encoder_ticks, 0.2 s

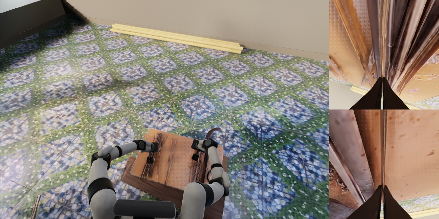R joints -26 31 -14 -73 -97 -55 -35, 565 -281 18, 39 5 -92, 32 93 18, 3. L joints -61 21 -83 -66 -68 -19 -21, 534 33 36, 43 -27 -86, 11 96 -25, 1. Camera -129 -61 1165, 69 3 -73, 4 -100 1
1751,2405,1891,1215,940,1426,1650,3,1359,2287,1100,1294,1279,1837,1810,1

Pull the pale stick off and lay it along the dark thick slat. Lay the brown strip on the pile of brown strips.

1753,2405,1891,1214,936,1433,1658,0,1365,2283,1103,1301,1269,1836,1829,0
